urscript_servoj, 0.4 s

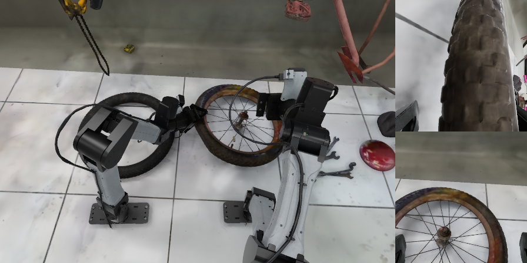R joints -19 50 66 -49 -16 -11, 268 -272 330, 85 1 -52, 2 -100 1, 98. L joints -30 107 43 33 23 -63, 364 -51 75, 50 -73 -47, 6 -51 86, 71. Camera -140 -39 867, 48 0 -88, -1 -100 0
servoj([-0.3325, 0.8733, 1.1482, -0.8553, -0.2876, -0.1959]) # right
rq_move(0) # right
servoj([-0.5228, 1.8607, 0.7525, 0.5719, 0.3956, -1.1017]) # left
rq_move(71) # left

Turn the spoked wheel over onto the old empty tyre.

servoj([-0.5224, 1.8600, 0.7656, 0.5640, 0.3829, -1.0976]) # left
rq_move(73) # left
